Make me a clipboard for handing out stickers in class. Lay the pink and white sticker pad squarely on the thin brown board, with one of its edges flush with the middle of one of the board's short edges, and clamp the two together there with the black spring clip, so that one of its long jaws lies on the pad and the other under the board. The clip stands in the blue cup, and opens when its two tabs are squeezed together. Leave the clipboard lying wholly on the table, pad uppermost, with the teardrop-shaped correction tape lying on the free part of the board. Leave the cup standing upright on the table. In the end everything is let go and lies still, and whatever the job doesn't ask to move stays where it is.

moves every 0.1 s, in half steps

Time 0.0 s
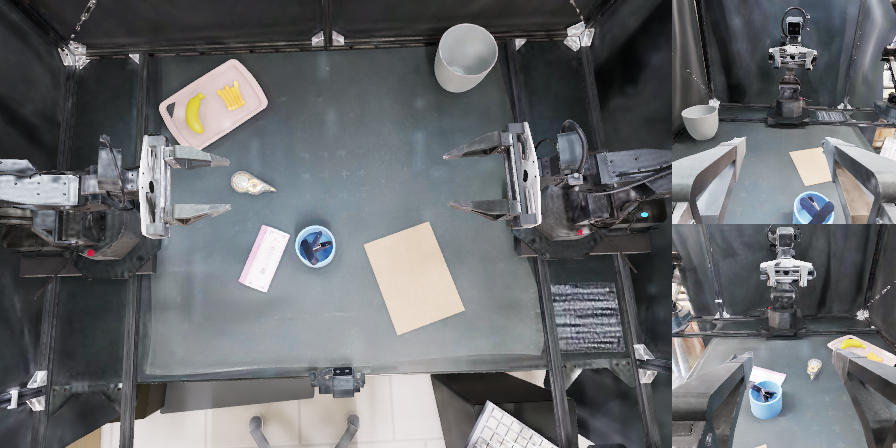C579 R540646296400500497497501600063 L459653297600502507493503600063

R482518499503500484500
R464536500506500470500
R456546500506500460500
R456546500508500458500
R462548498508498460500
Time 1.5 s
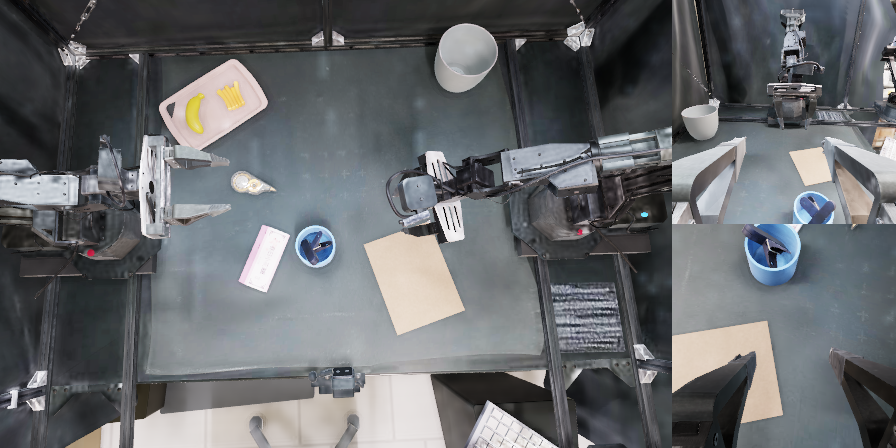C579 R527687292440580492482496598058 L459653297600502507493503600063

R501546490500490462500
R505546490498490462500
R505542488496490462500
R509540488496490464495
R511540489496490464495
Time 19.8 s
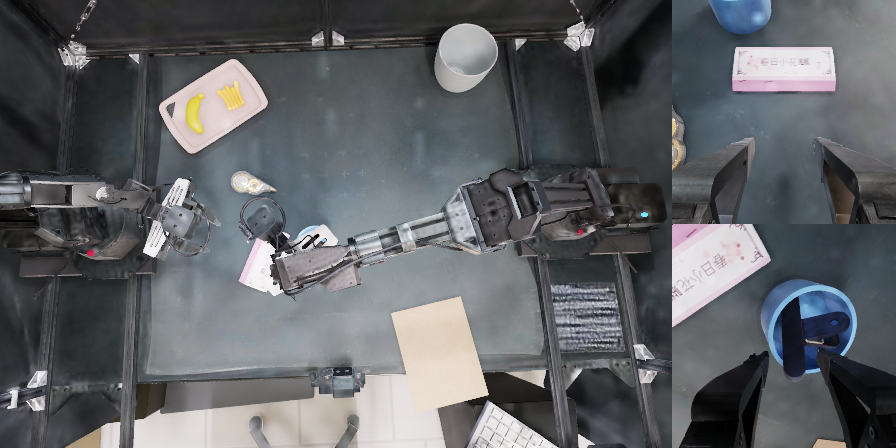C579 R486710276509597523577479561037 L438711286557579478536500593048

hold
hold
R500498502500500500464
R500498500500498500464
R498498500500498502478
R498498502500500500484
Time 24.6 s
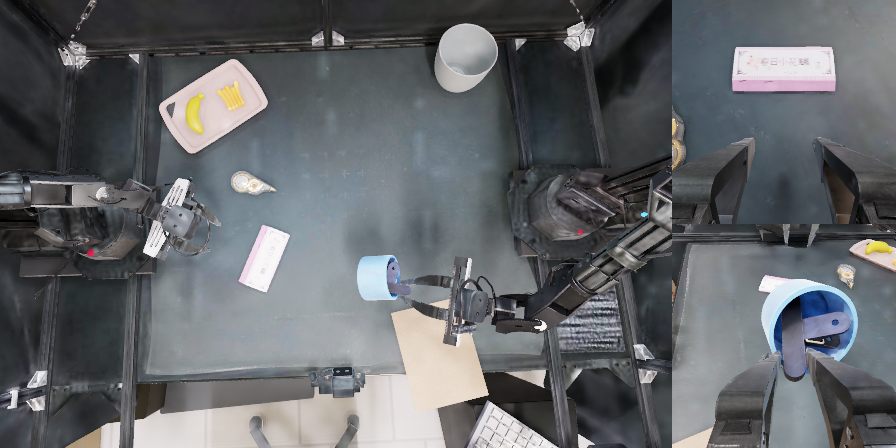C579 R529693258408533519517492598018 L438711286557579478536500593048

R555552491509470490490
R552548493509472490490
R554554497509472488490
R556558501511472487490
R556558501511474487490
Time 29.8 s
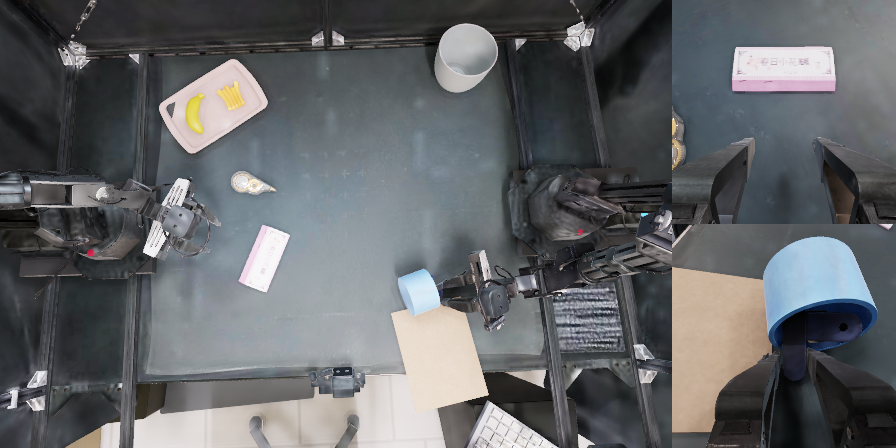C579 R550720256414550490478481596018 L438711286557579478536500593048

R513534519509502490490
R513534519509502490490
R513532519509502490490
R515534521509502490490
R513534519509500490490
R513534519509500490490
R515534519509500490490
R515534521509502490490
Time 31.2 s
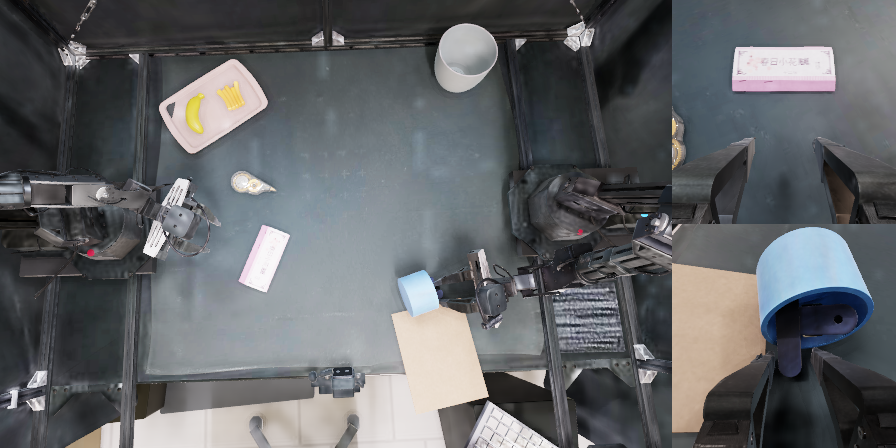C579 R550721256414551491479481596027 L438711286557579478536500593048

R513526515508498492500
R513526515508500492500
R515526515508500492500
R515526515508500492500
R515526515508500492500
R513524515508500492500
R513526515508500492500
R515526513508498492500
R513526515508498492500
R513526515510498493500
R515526515510498493500
R515526515508500492500
R515526515508500492500
R515526517510500493500
R515526517510500493500
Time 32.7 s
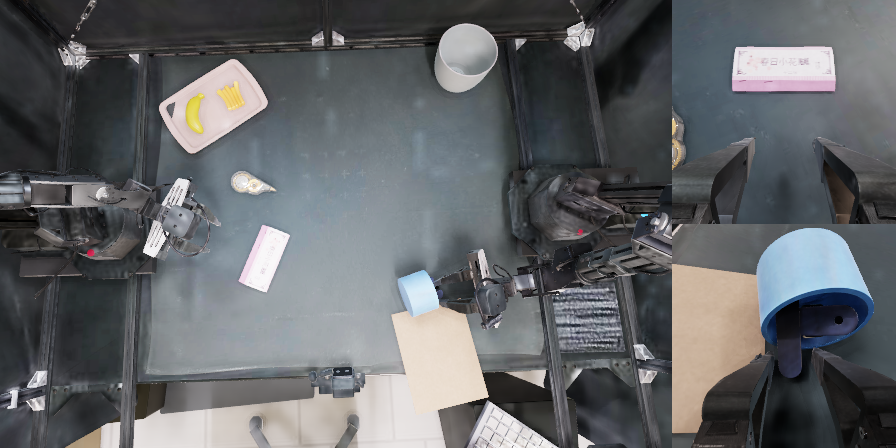C579 R550721256414551491479481596028 L438711286557579478536500593048

R515526515508500492500
R513526515508500492500
R512512509506500496500
R506496504502500500500
R516484507502500502500
R523474511
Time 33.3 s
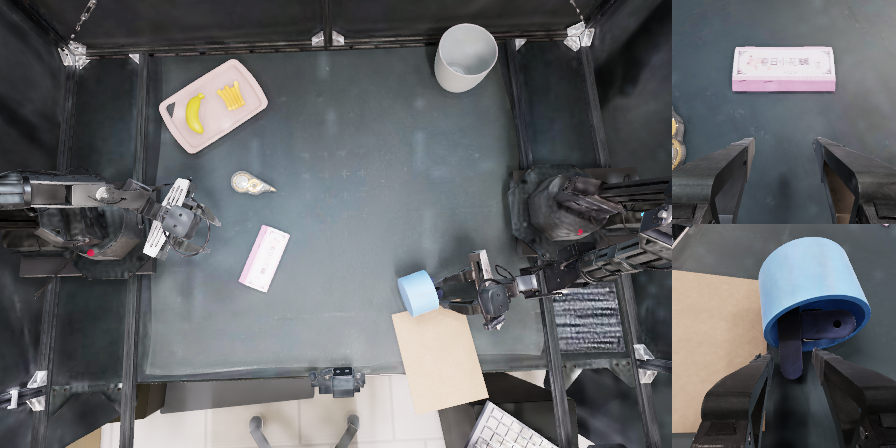C579 R551718256414550490479482596029 L438711286557579478536500593048

R523476515516494505500
R519484523532490506500
R509486523540488508500
R507488520543488510500
R503488520543488510500
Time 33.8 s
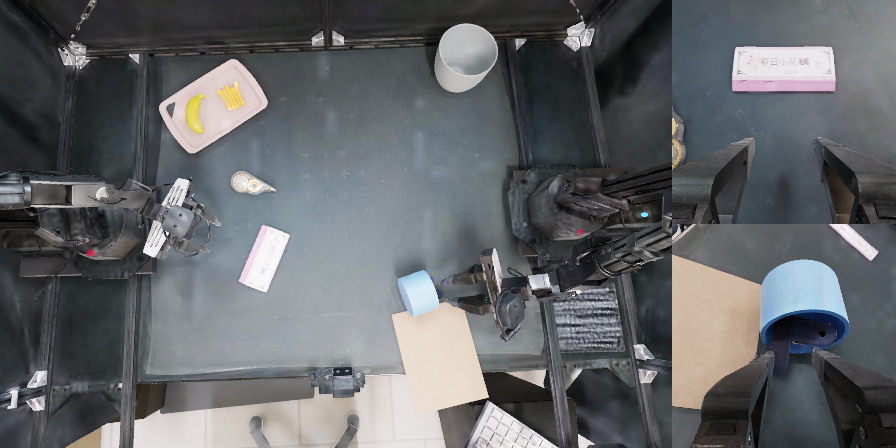C579 R553713257412547493472459587029 L438711286557579478536500593048

R501486516543486512500
R499482512541486512500
R499484514543488512500
R501486512543488512500
R499490510543488512500
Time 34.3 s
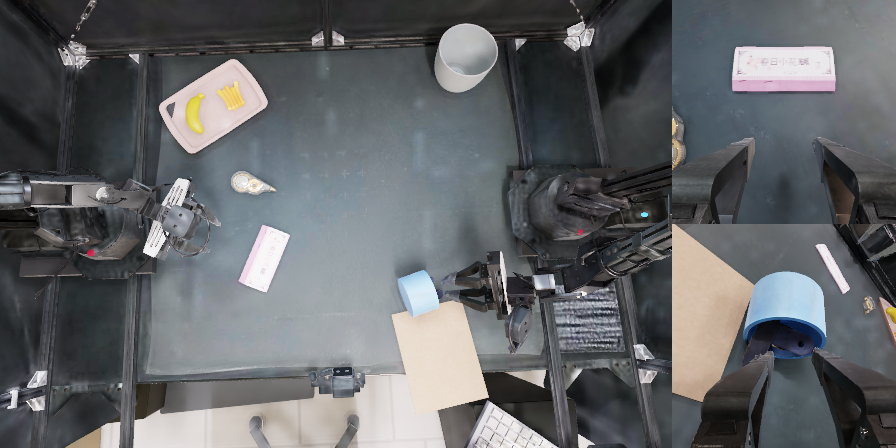C579 R552709258408540497468431565029 L438711286557579478536500593048

R500494506541486512500
R500500506543486510500
R502504506545486511500
R502502504545486513500
R504504506545486513496
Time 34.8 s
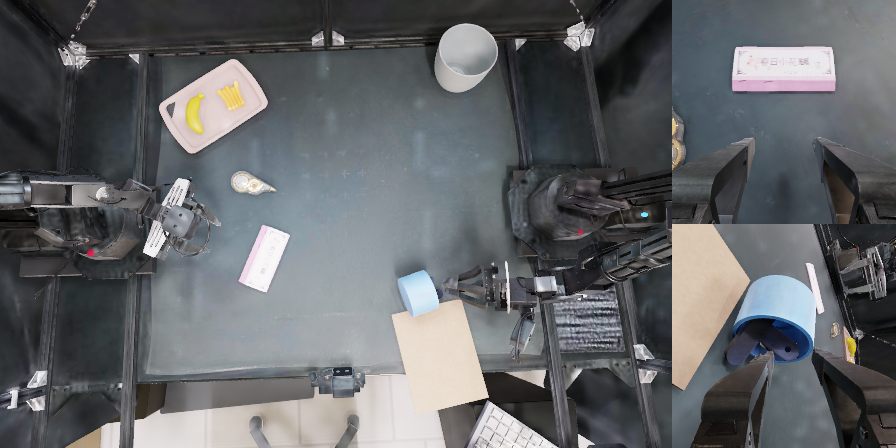C579 R552707258405533498469412536029 L438711286557579478536500593048

R502502504543486512500
R502502504543484512500
R502502506545484513500
R504502506545484513500
R503504510547484511500
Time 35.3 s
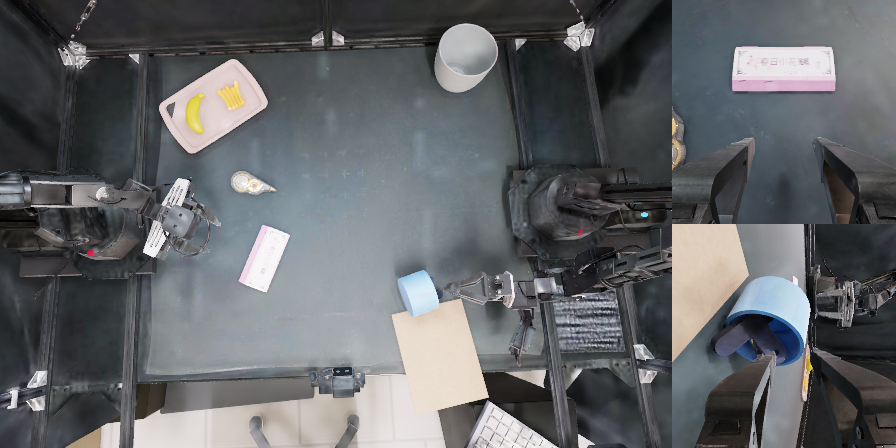C579 R552706257403525495475403504026 L438711286557579478536500593048

R503504510547484511500
R503502512547484513500
R503504512532490508500
R505508512518496503500
R505510514512500501500
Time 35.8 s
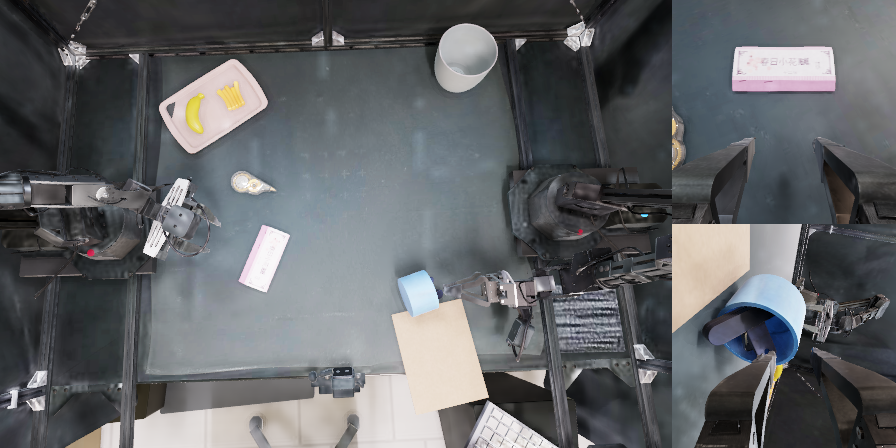C579 R552705257402520492481403483026 L438711286557579478536500593048

R505508512510500501500
R505508514508500500500
R505508512508500500500
R503506510
R502504506
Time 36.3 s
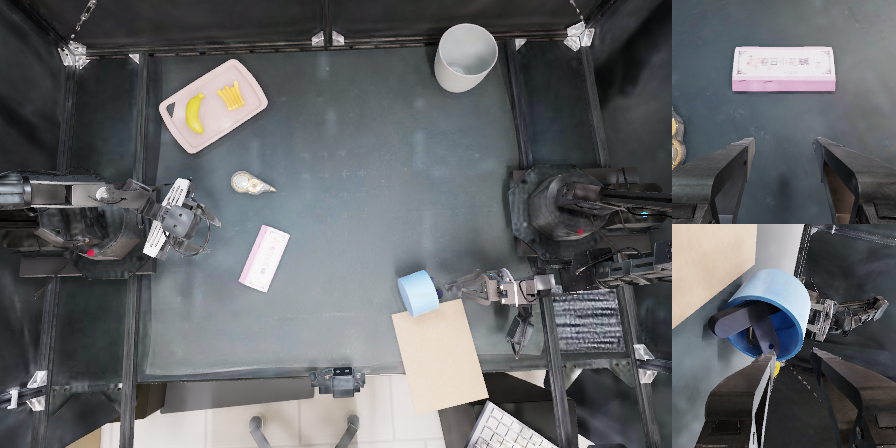C579 R552706258402520493482404479026 L438711286557579478536500593048

R502502504
hold
hold
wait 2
R490498495498500500494
R480498493498500500494
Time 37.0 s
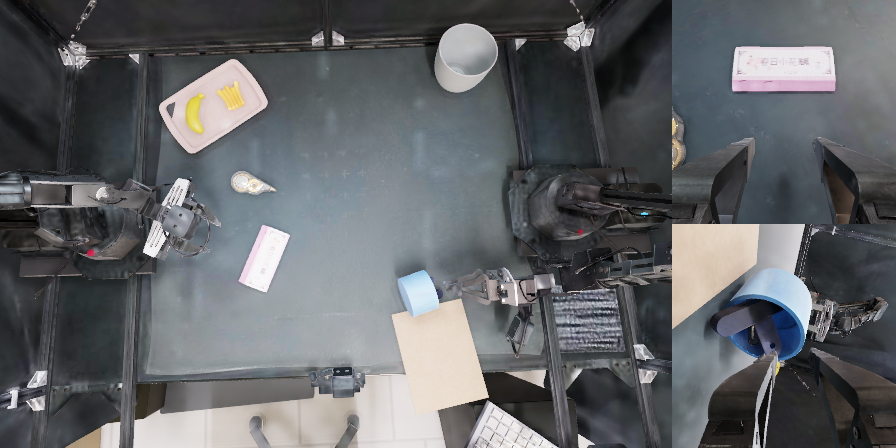C579 R552707258402520492482404479023 L438711286557579478536500593048

R474498491500500500495
R469496488
R467496484
R469496486
R477496487
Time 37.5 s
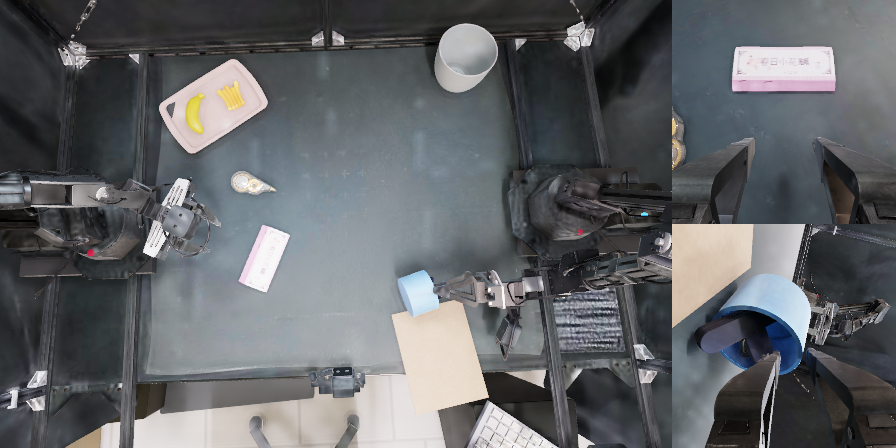C579 R547707257402521493481404478019 L438711286557579478536500593048

R479496487
R479496487
R479496489
R484496491
R490494493
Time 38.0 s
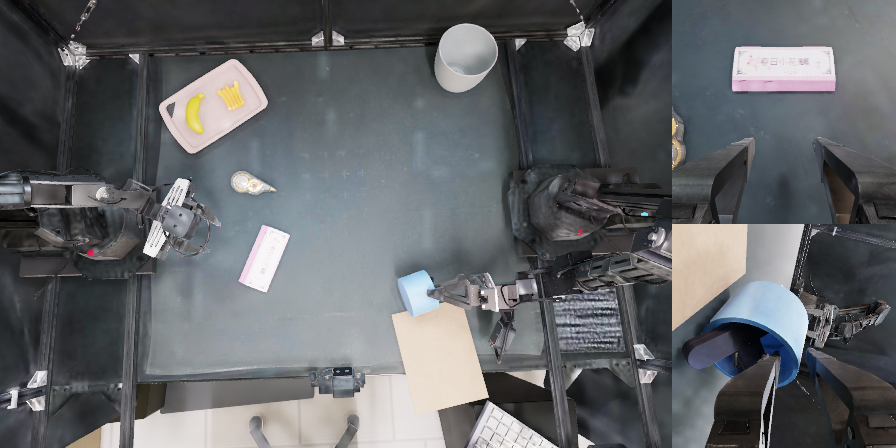C579 R544707256402521493481404478019 L438711286557579478536500593048

R492494494498500502495
R492492494498500502495
R490492493498500502493
R488490493498500502495
R490492495498502500495
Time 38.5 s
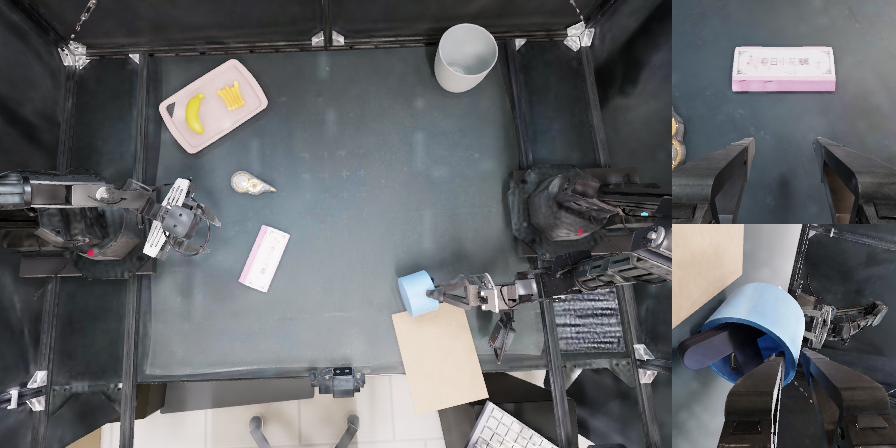C579 R543706256402520492482404478010 L438711286557579478536500593048

R490492493
R490490491496500500492
R490492493498500500492
R492494496498500500492
R494494496
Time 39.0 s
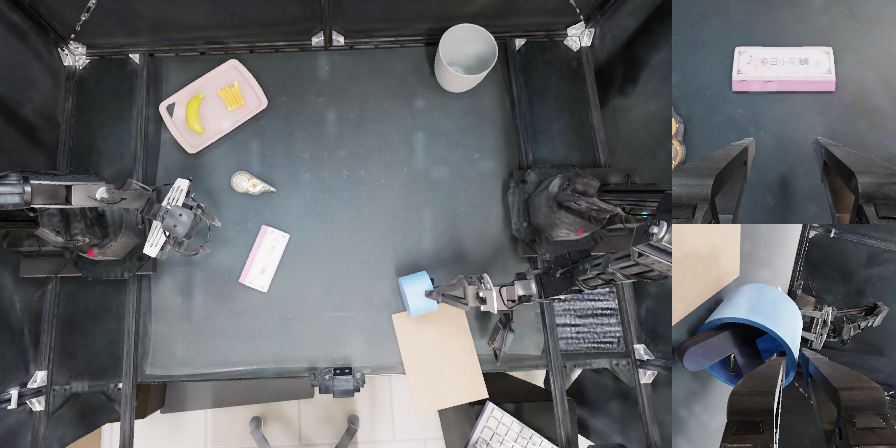C579 R543705255402520492482404478009 L438711286557579478536500593048

R494494496
R494496498
R496496498
R498496498
hold
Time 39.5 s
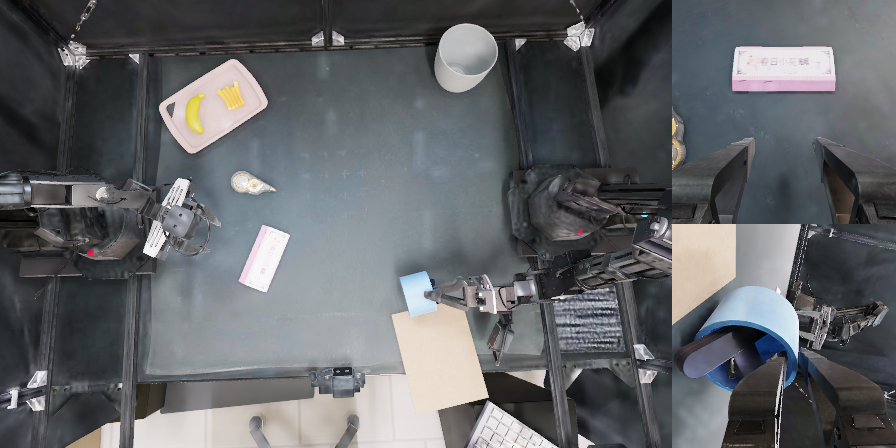C579 R542705255402520492482404479007 L438711286557579478536500593048

hold
hold
hold
R498482500502498492494 L506494500490488501500
R496466500507494484494 L510486501480476503500
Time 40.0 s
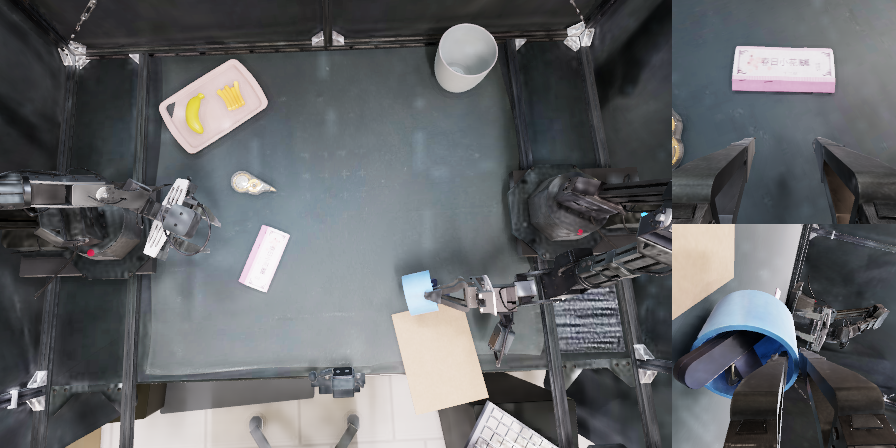C579 R542703254403523491479405477006 L438711285557579478532504595048

R479466509507494476500 L516482503476466505500
R465472516507494474500 L522478505474464505500
R453482519507496474500 L526480505476466505500
R445482515507494476496 L524482505476468505500
R443482513507494476496 L524482505476468507494
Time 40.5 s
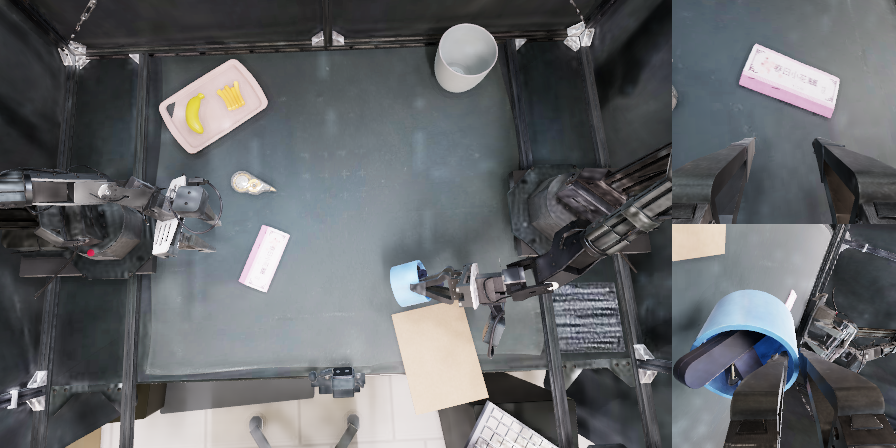C579 R534698259410543490462413467006 L440709285558578477504526597047

R443482511505494476496 L524482503474468507494
R447484511505496478496 L524482505474468507500
R451488509503496480496 L524484505473468509500
R458492506503496482496 L524484505475466509500
R464494504501498484496 L526486507475468509500
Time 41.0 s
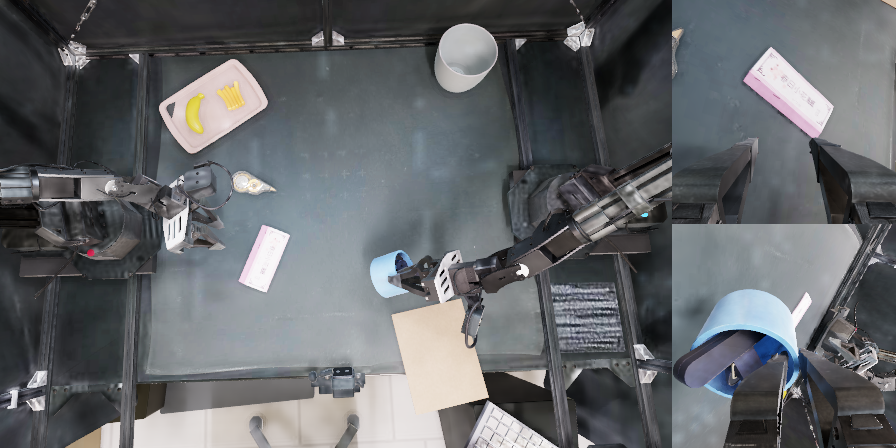C579 R524697262419558490450423459006 L443707285558578475476545586042

R468496504501500486496 L526486507475468509500
R472500502501500486496 L526486505475468509500
R474504505501500488496 L526484505475468509495
R474504503499500488496 L524486505477470509495
R474504503501500490496 L524488505477470509500
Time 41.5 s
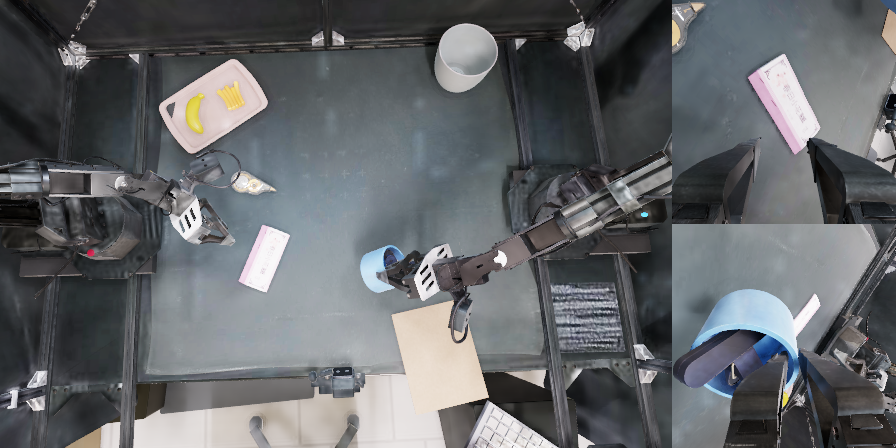C579 R520697264425566491444430455006 L446706285557578474450558565038

R476504501499500490496 L524488505475470509500
R476504501501500490496 L524488505475470509500
R476504501499502490496 L524490505475468509500
R476504501499502490496 L526490507477468511500
R476502501499502490496 L526490507477468511500
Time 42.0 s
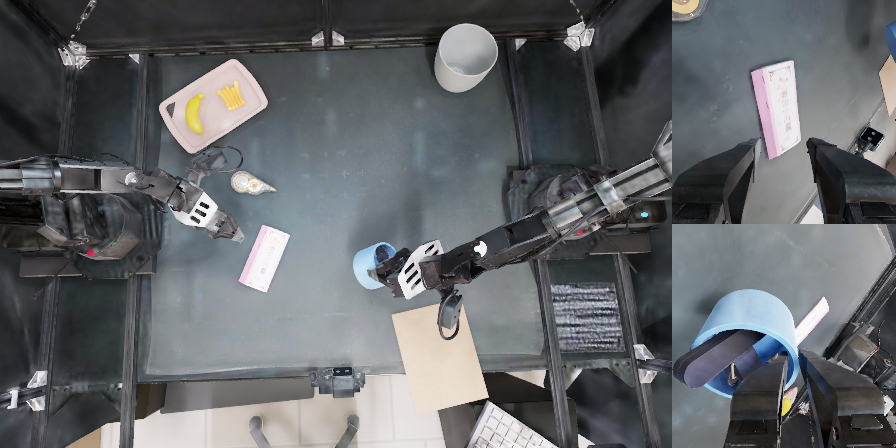C579 R516698265431572492440436452006 L450705285556578473430562536038

R476502503501502490496 L524490507477470511495
R474502503499502490496 L526490505477470509495
R474504503501500488496 L524492505477470511500
R470506504501500486496 L526492507477468511500
R466506506503500484496 L526492507477468511500
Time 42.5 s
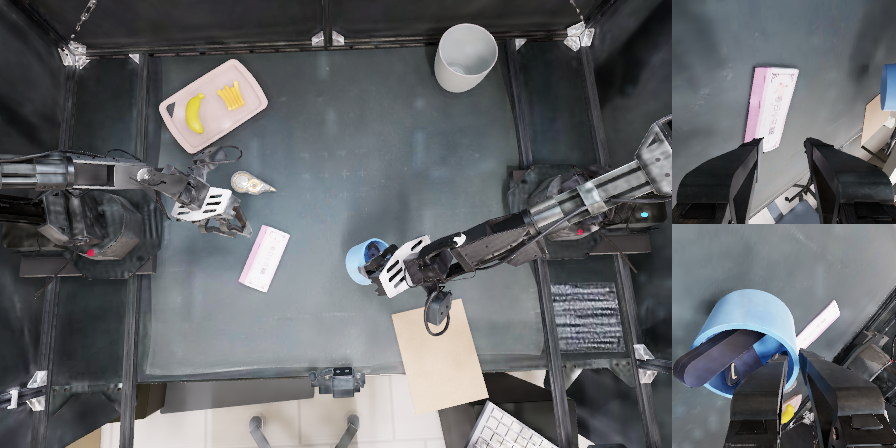C579 R511700267438578494435445448006 L453705285554579471418558504033

R462504508503500484496 L526492505477470511500
R455510512505500478496 L524494505477470511500
R449512513507498474496 L524494505477468511500
R439518519510498468496 L524496507477468513495
R433520520510496464496 L524496507477468513495
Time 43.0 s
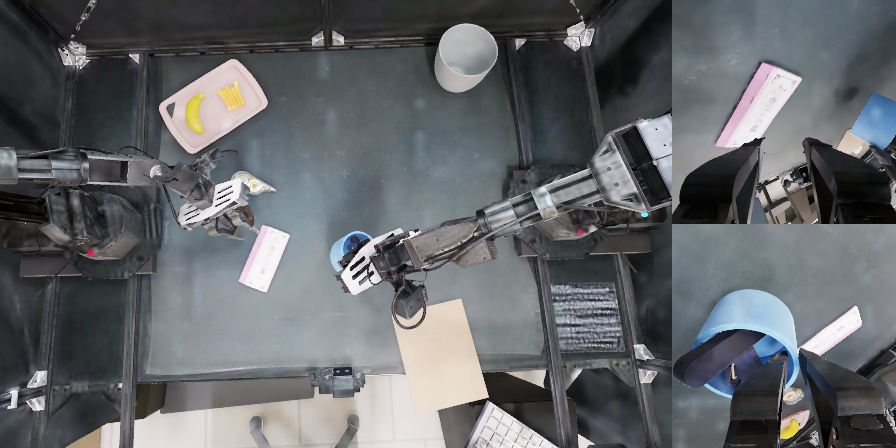C579 R503703270453588498428460443006 L457705285553579470415547474031

R433524520512494463496 L524496505479470513500
R433522520512494465496 L524496507479468513500
R437524517512494469496 L524498505479470513500
R445520517510496472496 L524498505479472511500
R459508512505496482496 L520494505488480505500
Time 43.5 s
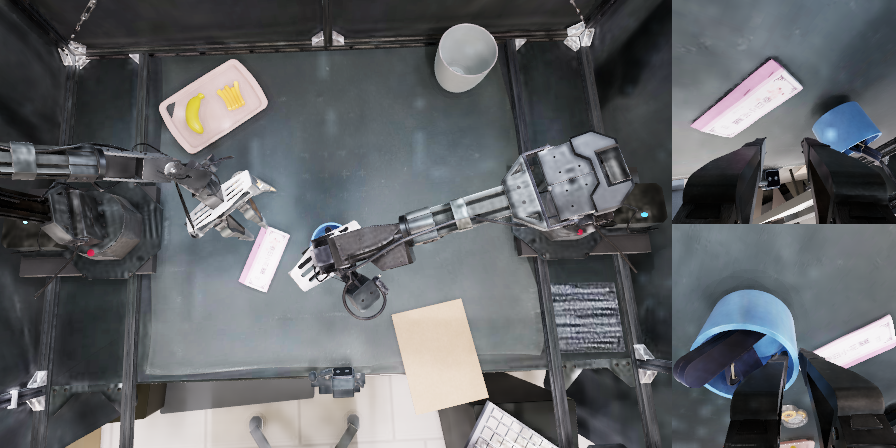C579 R490710276480598507424489437006 L461706285551580469421528445029

R465504508505496486496 L516496503488482505500
R468502506505496488496 L516496503488482507500
R470502506505496488496 L516496505488484507500
R476498505504496492496 L516494505492488504500
R484492505 L516496505490482505495
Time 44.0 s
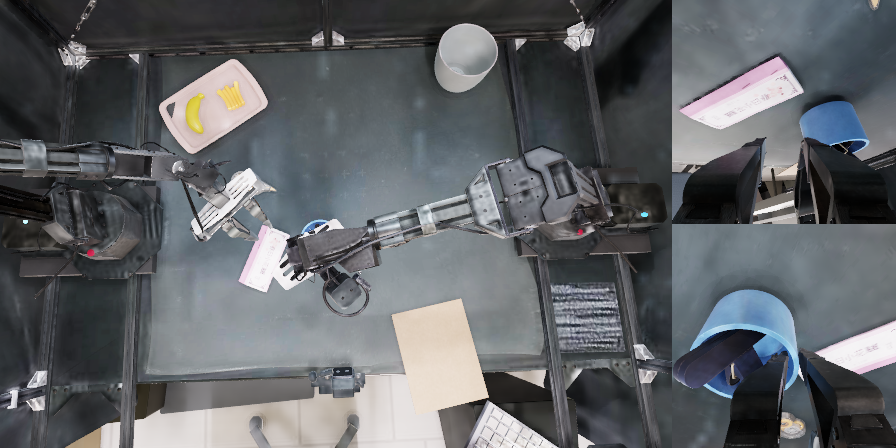C579 R485713277490599510424499435006 L463707285549581468428517433028

R488488499 L518500507485476509495
R490486499 L518498505488480507500
R492488500 L516500505490482507500
R492490500 L518500505487478509500
R492488502 L518502505487480509500
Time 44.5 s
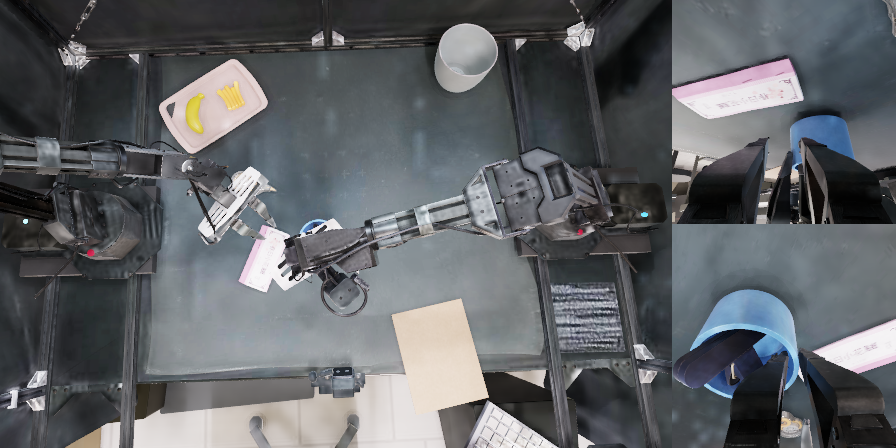C579 R484713277491599510424500435006 L465708286548581467439504421024

R496490500 L514498505492488504500
R496492500 L510494503
R496494502 L508492502
R496494500 L506490502
L506490502
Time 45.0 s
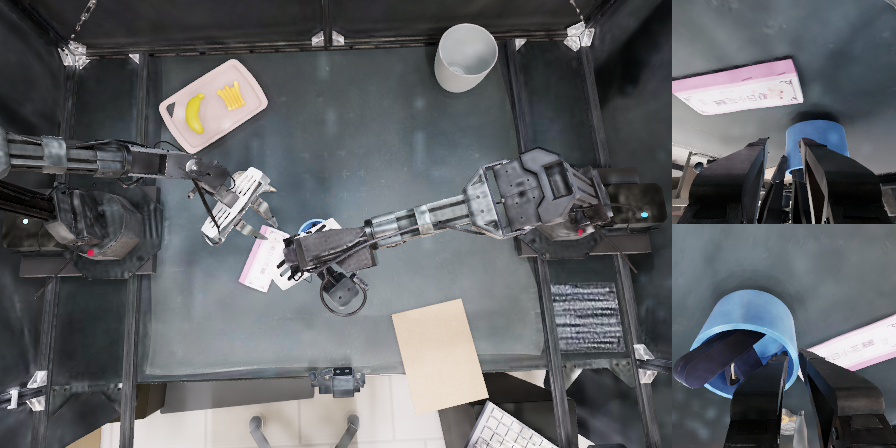C579 R484712277490599510425499434006 L466709286547581466443499418024

L506490504
L506492502
L504492504
L504494502
R500496500 L502496502
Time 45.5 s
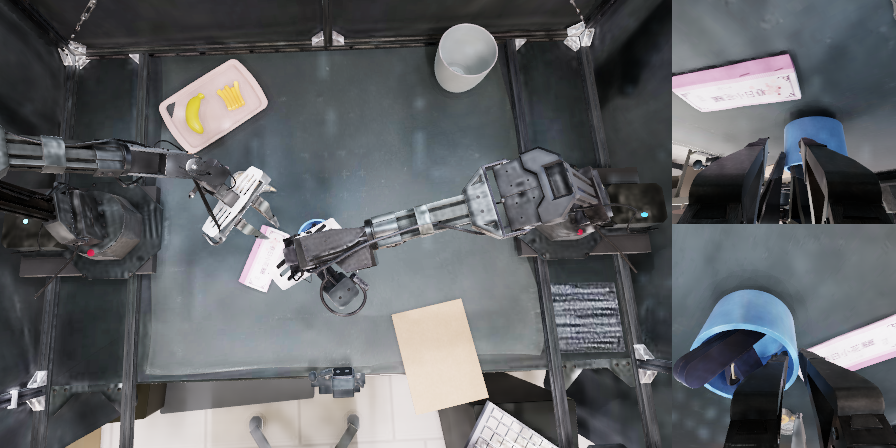C579 R484712277490599510425499434006 L467708286548581467443500418024

hold
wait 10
R502508500
R500516500
R500514500
R500518500
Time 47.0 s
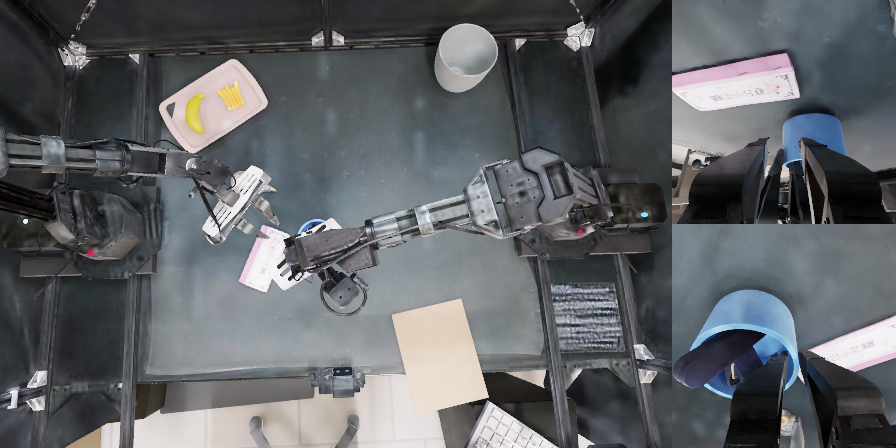C579 R484712277489599510425498434006 L467708286548581467443500418024

R502522500500502496496
R502520500
R502524500
R502530500
R502528500
R502526500
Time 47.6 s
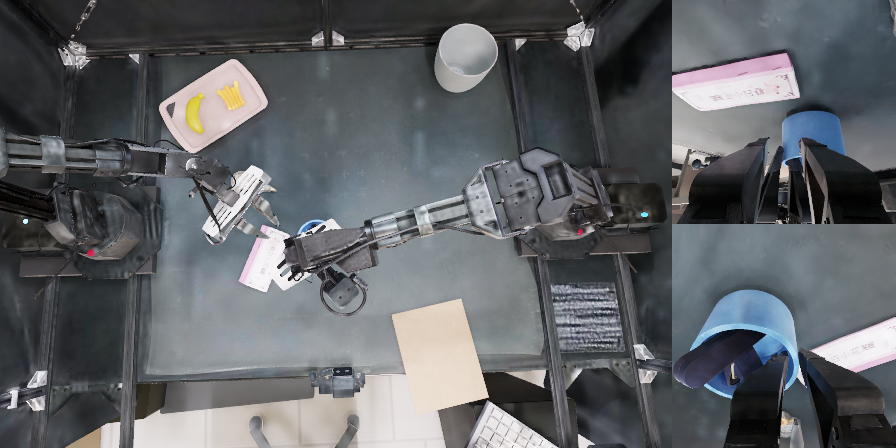C579 R483713277489599510425498434006 L467708286548581467443500418024

R504524502
R504524502
R504524502
R504522500
R502518502
R502510500
